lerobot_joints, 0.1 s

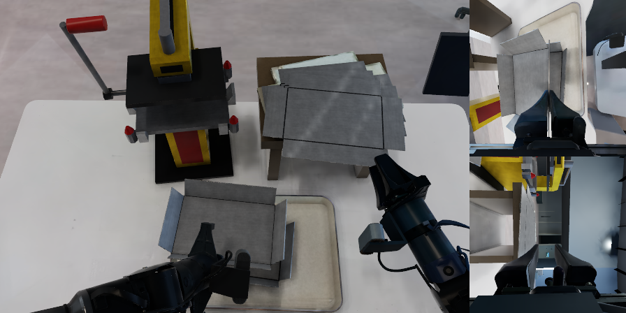R joints 6 61 -20 -26 -39 -69, 315 -213 277, 93 38 -1, 1 -1 100, 28. L joints -65 75 -47 21 42 22, 177 58 157, 39 -28 -88, -90 8 -43, 2. Camera -3 2 878, 49 4 -87, 3 -100 -3
{"right_j1.pos": 6.0, "right_j2.pos": 61.0, "right_j3.pos": -20.4, "right_j4.pos": -25.6, "right_j5.pos": -38.8, "right_j6.pos": -69.4, "right_grip.pos": 28, "left_j1.pos": -64.9, "left_j2.pos": 75.1, "left_j3.pos": -47.3, "left_j4.pos": 21.0, "left_j5.pos": 42.4, "left_j6.pos": 21.9, "left_grip.pos": 2}

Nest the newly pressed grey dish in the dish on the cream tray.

{"right_j1.pos": 6.0, "right_j2.pos": 61.0, "right_j3.pos": -20.4, "right_j4.pos": -25.6, "right_j5.pos": -38.8, "right_j6.pos": -69.4, "right_grip.pos": 28, "left_j1.pos": -66.7, "left_j2.pos": 80.5, "left_j3.pos": -43.7, "left_j4.pos": 26.0, "left_j5.pos": 33.4, "left_j6.pos": 15.9, "left_grip.pos": 0}
